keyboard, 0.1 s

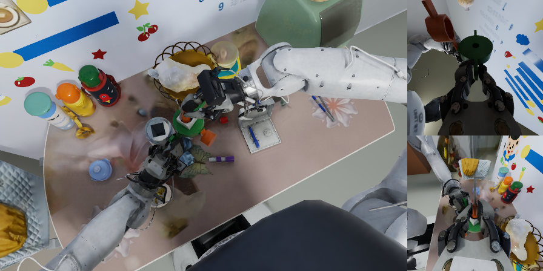R -44 566 209, -91 29 -30, -32 0 95, 10. L -76 643 161, 55 -36 75, -79 7 61, 8. Camera 914, 0 97 26, 100 0 0

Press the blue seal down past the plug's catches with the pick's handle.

R> a1 r3 s1 x10 L> x8
